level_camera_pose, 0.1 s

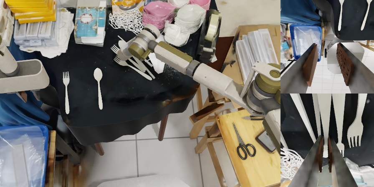R -39 1097 667, -25 91 32, -78 0 -62, 7. L -326 900 392, -1 100 0, 99 1 13, 31. Camera 1119, 0 91 41, 100 0 0
R490774417475591532422500438007 L418725348499600500599501513031

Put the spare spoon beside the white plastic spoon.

R490774417475591532422501438000 L418725348499600500599501513030
